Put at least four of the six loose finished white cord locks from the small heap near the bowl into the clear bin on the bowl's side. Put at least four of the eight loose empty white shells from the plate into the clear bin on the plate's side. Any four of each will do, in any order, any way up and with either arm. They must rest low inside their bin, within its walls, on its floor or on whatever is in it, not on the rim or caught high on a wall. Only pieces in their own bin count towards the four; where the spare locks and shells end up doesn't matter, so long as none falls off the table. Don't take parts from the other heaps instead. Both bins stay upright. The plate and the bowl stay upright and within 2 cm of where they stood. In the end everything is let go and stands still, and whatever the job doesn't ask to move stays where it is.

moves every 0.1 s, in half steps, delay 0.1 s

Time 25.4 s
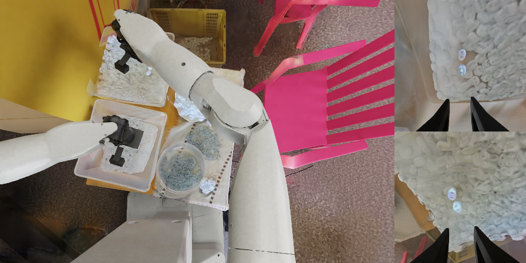C580 R446699356499600501416498555027e524630281 L439707279499600499404499528022e340638241

R605474438500508498500 L596404442500486498500
R625506419498510498500e656512468 L617432430501482496500
R633516408496512497500e661512456 L626452423501480496500
R636522403498514498500e662510446 L629476418498476498500e611514583
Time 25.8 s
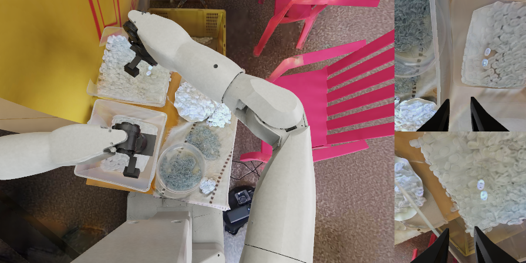C580 R460692347498600502419497558027e545628279 L456690270500600501401500514022e349636252

R642524400498516498500e662506436 L634490415498474500500e627510584
R647532397498516500500e660506428 L638506411498470500500e644518579
R650540393498516500500e658508417 L650510414502466498500e662532568
R650548391498516500500e651510408 L656536404500464500500e675544554
